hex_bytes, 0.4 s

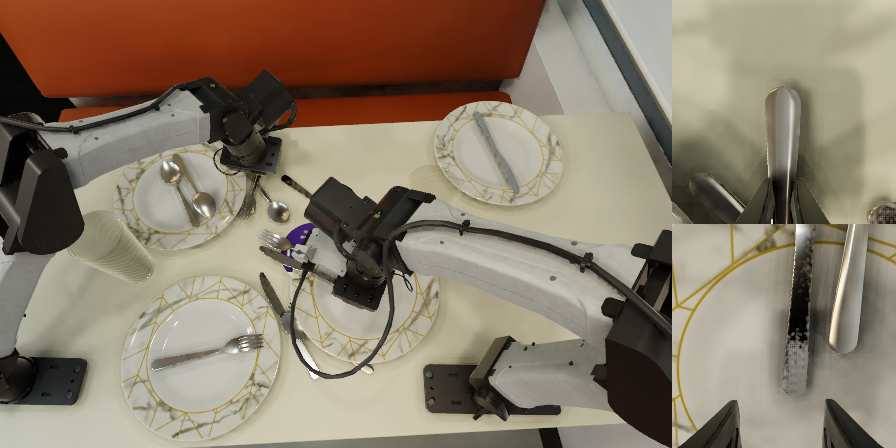R 21 623 192, -14 99 2, 36 3 93, 41. L -160 670 456, 1 96 29, 98 4 -17, 11. Camera 688, -2 90 44, 100 2 0

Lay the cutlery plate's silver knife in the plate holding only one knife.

7FE7FC7FF8008008009298657F76DA7E880B7E6FFF
